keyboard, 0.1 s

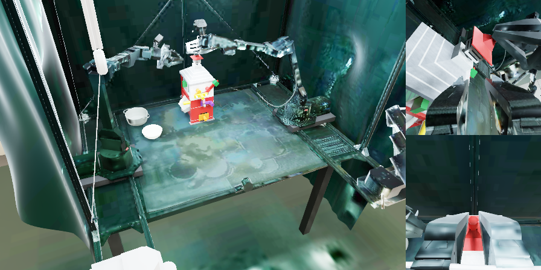R -28 564 1367, -34 50 80, 92 1 38, 9. L -108 602 1334, 94 26 22, 34 -80 -50, 20. Camera 936, 0 62 78, 100 0 0

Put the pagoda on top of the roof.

R> f1 x9
